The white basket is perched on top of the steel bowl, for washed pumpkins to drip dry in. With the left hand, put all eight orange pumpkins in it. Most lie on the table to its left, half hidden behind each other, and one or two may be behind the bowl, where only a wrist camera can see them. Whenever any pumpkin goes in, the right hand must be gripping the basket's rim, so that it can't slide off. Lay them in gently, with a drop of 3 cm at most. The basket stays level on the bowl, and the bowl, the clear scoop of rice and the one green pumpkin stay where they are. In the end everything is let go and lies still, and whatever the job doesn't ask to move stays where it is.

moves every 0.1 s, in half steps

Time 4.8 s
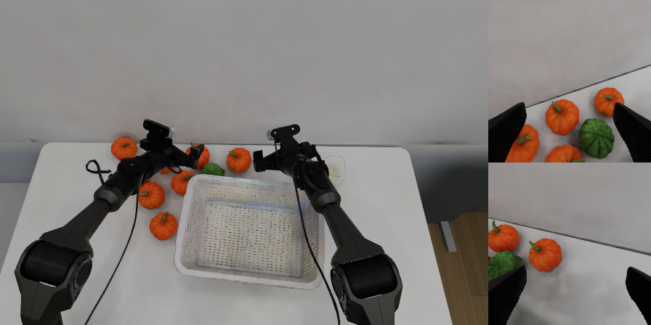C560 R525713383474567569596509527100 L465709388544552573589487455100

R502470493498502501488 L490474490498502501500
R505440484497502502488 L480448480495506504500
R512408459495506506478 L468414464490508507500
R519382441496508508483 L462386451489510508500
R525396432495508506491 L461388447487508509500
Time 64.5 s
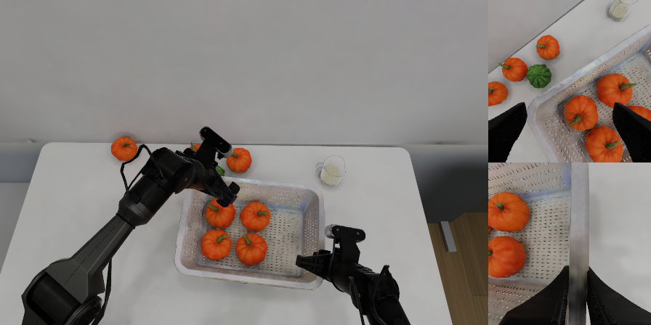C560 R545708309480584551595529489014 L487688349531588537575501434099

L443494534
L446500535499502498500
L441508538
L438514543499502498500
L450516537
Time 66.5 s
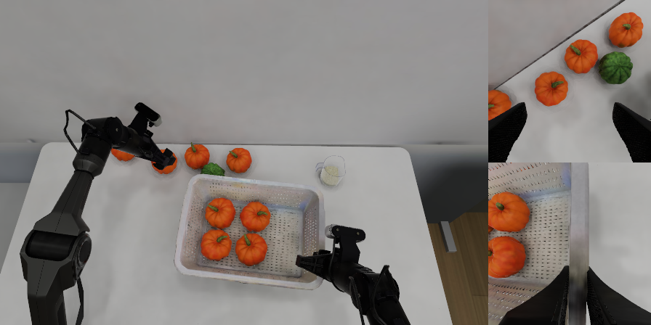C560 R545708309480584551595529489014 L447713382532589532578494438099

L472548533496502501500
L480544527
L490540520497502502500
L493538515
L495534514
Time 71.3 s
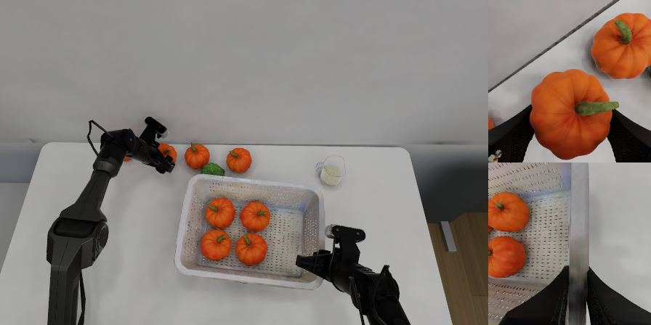C560 R545708309480584551595529489014 L445741392530591529578494438071

L498498494
L499496498
L498496501
hold
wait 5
L501462502505502496490
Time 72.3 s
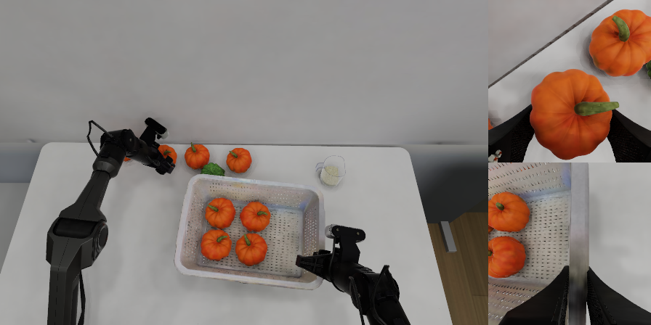C560 R545709309480584551595529489014 L445741391530591528578493438071

L502428503511504492490
L510390497515508489490
L514372492516510488490
L527374475512514489490
L538380464510516490490
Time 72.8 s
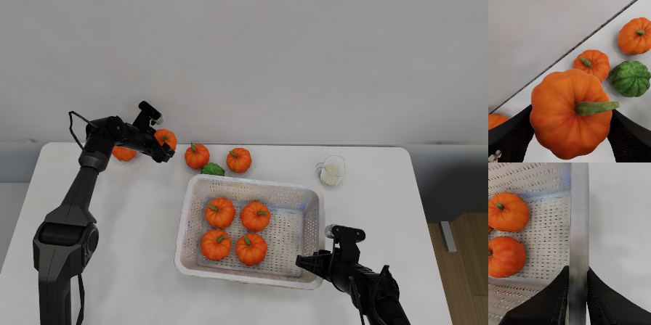C560 R545709309480584551595529489014 L449717390539585535574494433071

L554390453508518491490
L567396443507518490490
L585416430504522492490
L595432420501522492490
L589456425498522494490
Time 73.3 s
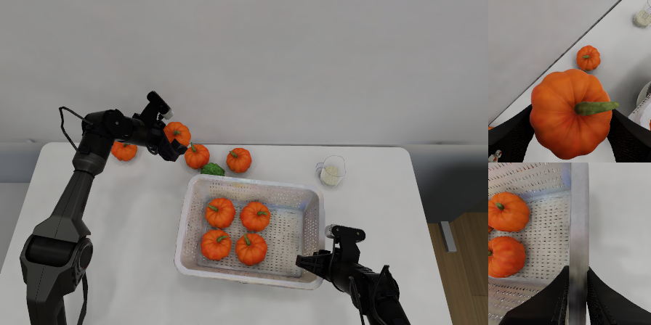C560 R545709309480584551595529489014 L463695378549580535564494423071

L579472432498518497490
L571482441498516497490
L548492457496512498490
L549496459496512498490
L554498453496512498490
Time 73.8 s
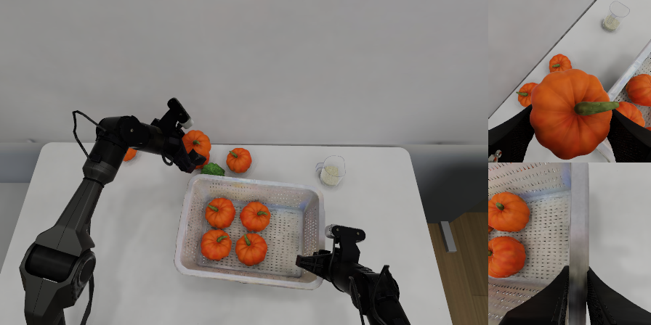C560 R545709309480584551595529489014 L476690368554579529555492417071

L566496441496514498490
L554498455496512498490
L552500457496510498490
L557506453494510499490
L566508444494514499490
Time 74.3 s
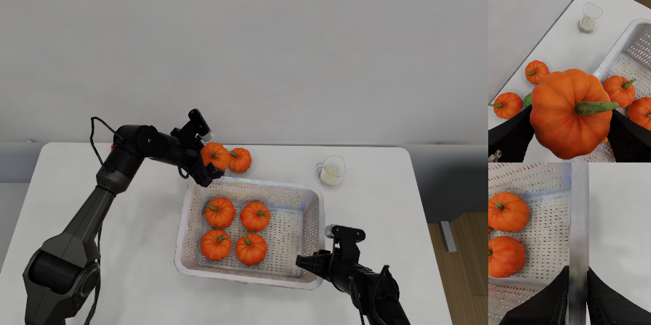C560 R545709309480584551595529489014 L487688358558579522547490412071

L552508457494510499490
L550512456494510499490
L554514453493510500490
L563518444493512500490
L550516456493510500490
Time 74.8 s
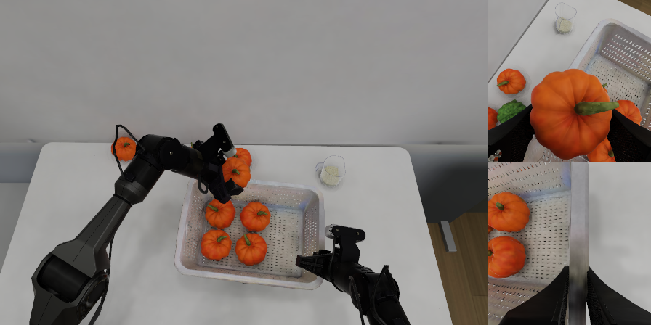C560 R545709309480584551595529489014 L499689348560579514538488408071

L550522456494510502490
L553526454492510503490
L561534445491512504490
L549534459491508504490
L546544461490508507490
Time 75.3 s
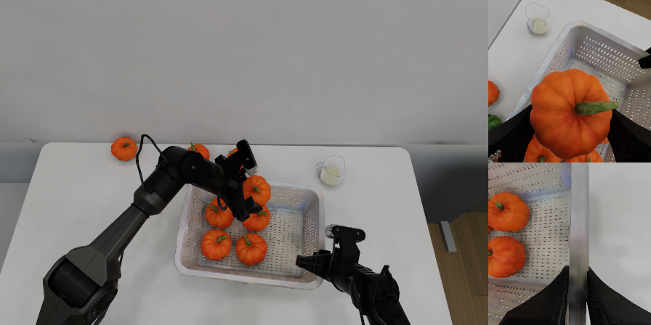C560 R545709309480584551595529489014 L510691338560580506530485406071

L546550458490508507490
L553556451490510510490
L543546464493506508490
L538554464493504510490
L538560464491504512490
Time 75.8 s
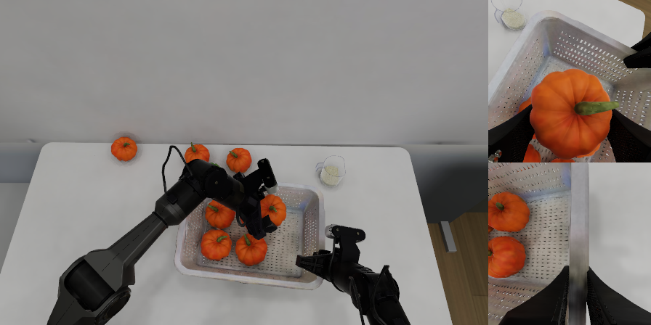C560 R545709309480584551595529489014 L518698328557582498525480405071

L545570457489506513490
L536560468493504510490
L531562468494502512490
L528562470495500514490
L526566471495500514490
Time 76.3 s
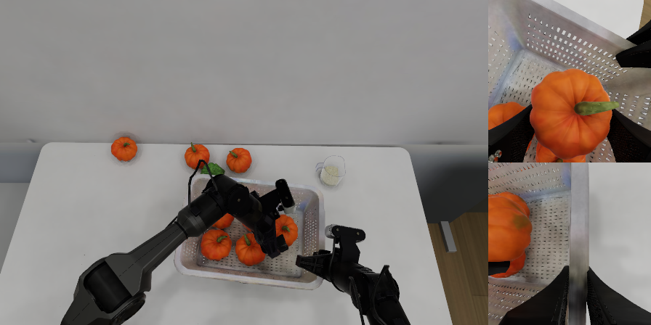C560 R545709309480584551595529489014 L525708320551586491523477406071

L523564473495500514490
L517558480495500511490
L511550485495498511490
L509544488497498510490
L506540491499498508490
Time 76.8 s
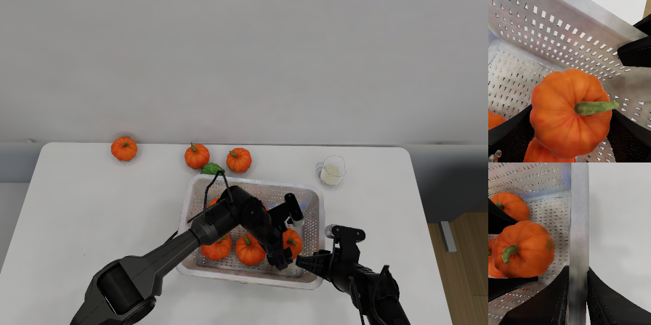C560 R545709309480584551595529489014 L527715315545588488524475406071

L506538491499498508490
L505536494499498508490
L504538492499498508490
L504538492499498508490
L504532495499498506490
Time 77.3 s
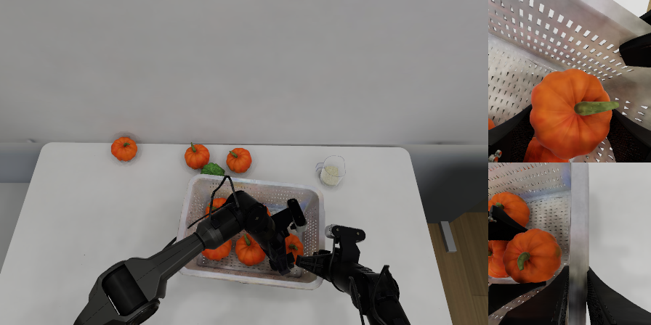C560 R545709309480584551595529489014 L528718313543589487525475407071

L502528499
L500526500
L500526500
L500526500
L500524500
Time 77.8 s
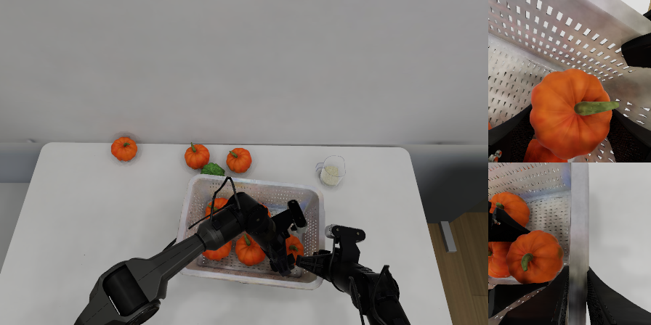C560 R545709309480584551595529489014 L528719313542590488526475407071

L500520500
L500514500
L498506501
hold
hold
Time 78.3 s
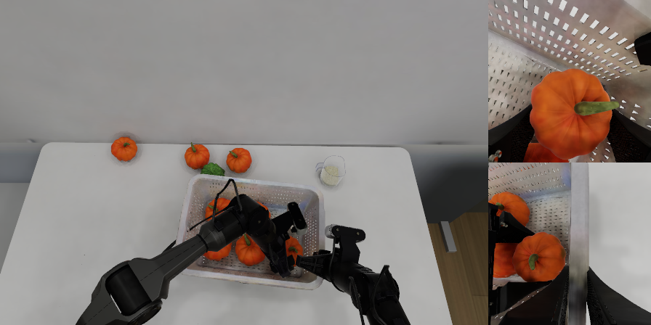C560 R545709309480584551595529489014 L528721313541590488526475407071

L501500502500500500514
L501498502500500500511
L501498502500500500508
hold
hold
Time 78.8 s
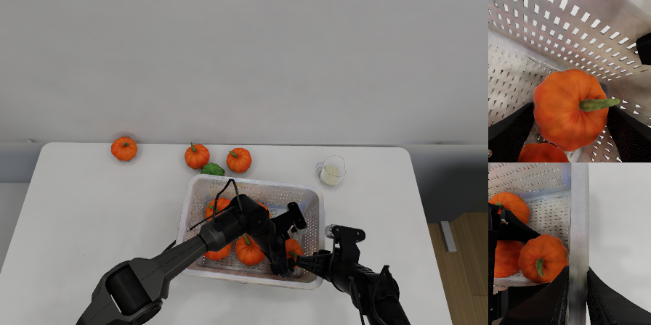C560 R545709309480584551595529489014 L528722313541590488526475407081

hold
hold
hold
hold
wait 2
L478480504502498499500
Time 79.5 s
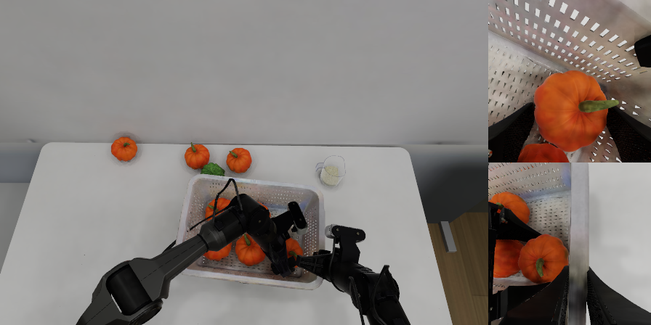C560 R545709309480584551595529489014 L528721313541590488526475407081

L458460511504496495500
L435434526505488494500
L422414545510482490500
L416408562511476492507
L413412571511472492507
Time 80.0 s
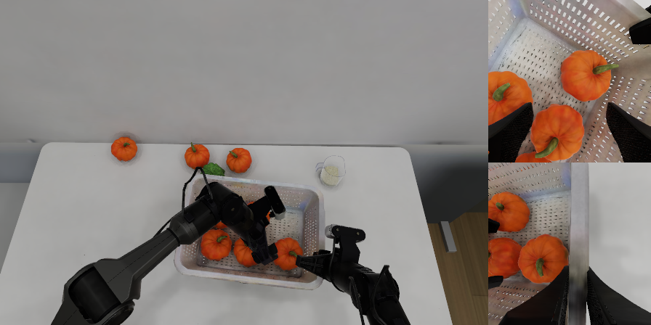C560 R545709309480584551595529489014 L515708319545589495535478409085

L420430571511472495511
L426448564506472498508
L433460557504474499500
L454474536503482500500
L456472542504480499500
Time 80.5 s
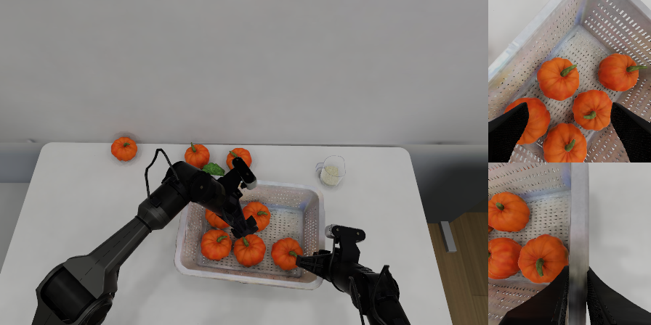C560 R545709309480584551595529489014 L503700332545589507550481415094

L451468551506476498500
L445462560508472497500
L456468548506480498500
L457472549506478498500
L453474557506474498500
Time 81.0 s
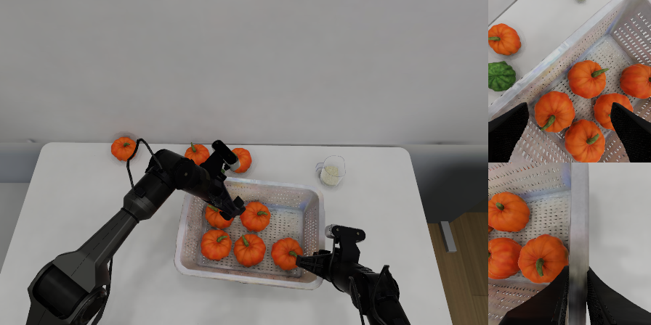C560 R545709309480584551595529489014 L494696342544589516562483424094

L449476565506472498500
L442482573506468498500
L441494575504468499500
L446502572503468500500
L447508573504468499500
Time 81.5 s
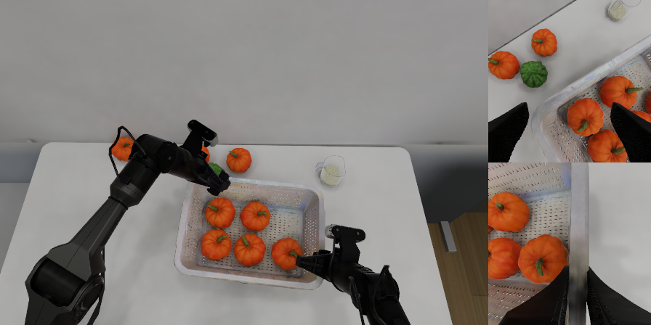C560 R545709309480584551595529489014 L484694355539588527577485438094

L448512575504468499500
L450512577504468499500
L452518580506468498500
L453524582506468498500
L453528582506468498500
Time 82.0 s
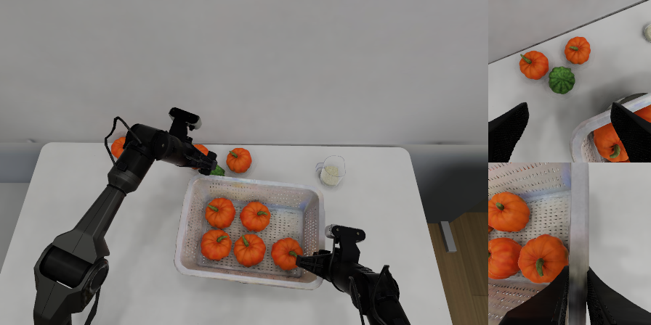C560 R545709309480584551595529489014 L474699369531588536589486456094

L459536580506468498500
L462542577504470499500
L464546576503470498500
L471554569503472498500
L477562564503474498500
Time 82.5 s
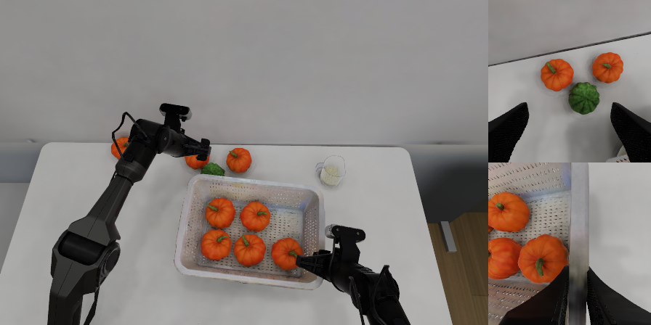C560 R545709309480584551595529489014 L468710383524588541596486474094

L484560556504478499500
L489540543504484499500
L495532534504488499500
L499526528506490498500
L501526524506490498500
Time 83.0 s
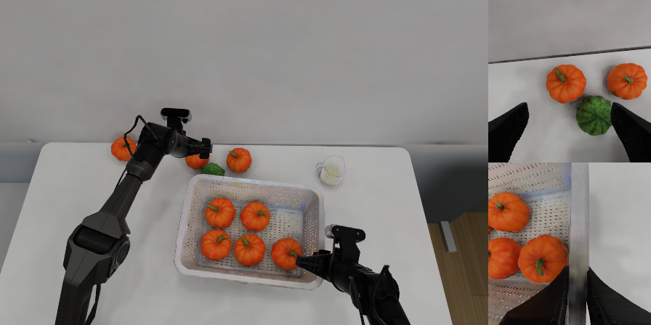C560 R545709309480584551595529489014 L467721389519589542598487484094

L501524522504492499500
L501520519504494499500
L503514518504496499500
L505510514
L505508514504496499500
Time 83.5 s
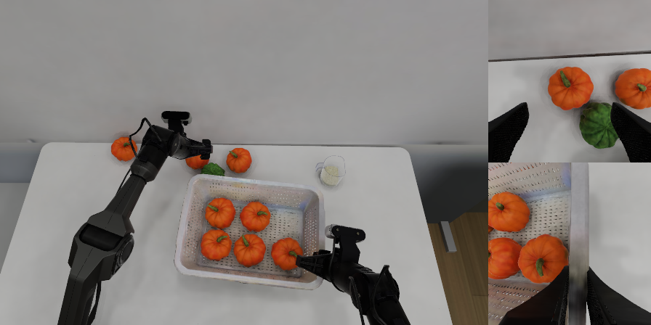C560 R545709309480584551595529489014 L466726391517589542598487488094

L507508512
L507510512
L507504510
L506498508
L504494509
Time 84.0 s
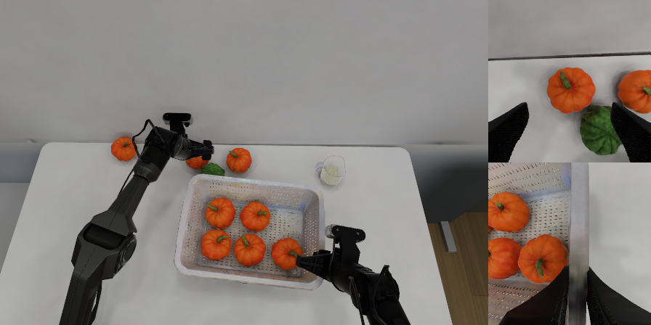C560 R545709309480584551595529489014 L467729392516589542599487490094

L506492508
L506492508
L505492506
L504494505
L501496504
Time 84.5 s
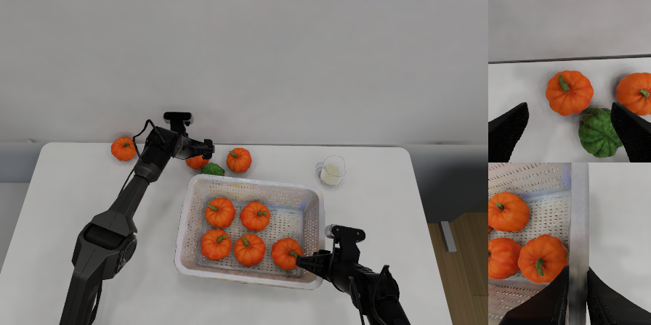C560 R545709309480584551595529489014 L467728392516588544599487489094

hold
hold
hold
L504528509
L509556518
L510566520
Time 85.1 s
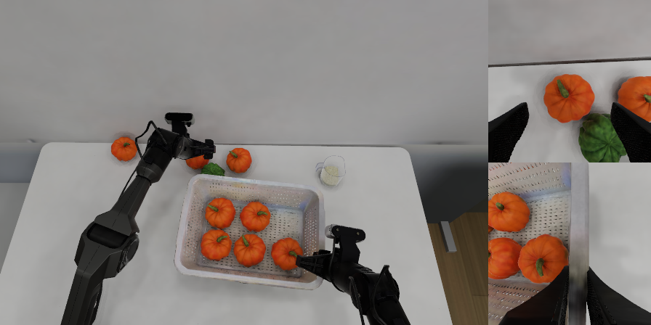C560 R545709309480584551595529489014 L468732394517588545599487489094

L509572518498498501500
L507564517
L507554517
L508544514
L506526508
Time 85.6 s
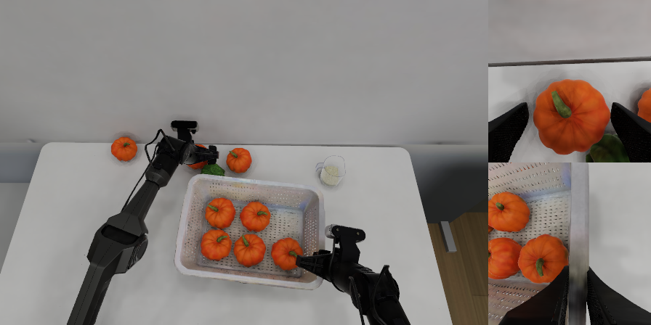C560 R545709309480584551595529489014 L469745398516588545599487490094

L501510502
L499504496497498500460
L499502496497498500460
L499502496498500501460
L499502496498500501460
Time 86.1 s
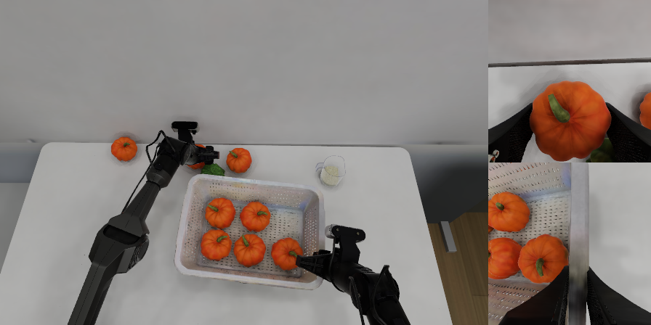C560 R545709309480584551595529489014 L470746398516588545599487490074

L499502496498500501460
L498502497498500501460
L495474496502498499490
L491450494503498498490
L492454499505498496490
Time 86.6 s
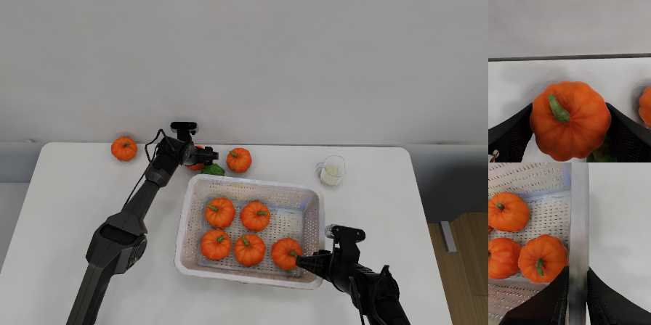C560 R545709309480584551595529489014 L469743396515589544599488491074

L496462508506498495490
L497476510505498496490
L498488507
L498488507
L498488507
L499490506
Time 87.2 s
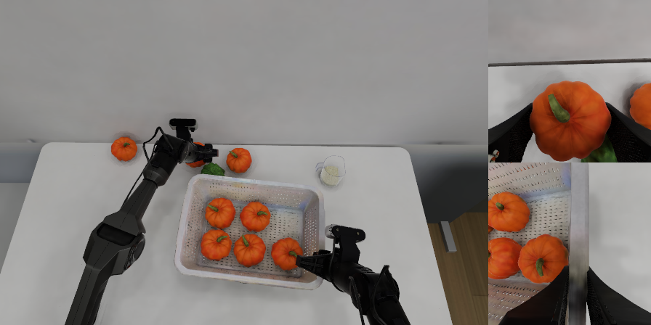C560 R545709309480584551595529489014 L469740397516587546599487491074

L498494504
L497496502
hold
hold
hold
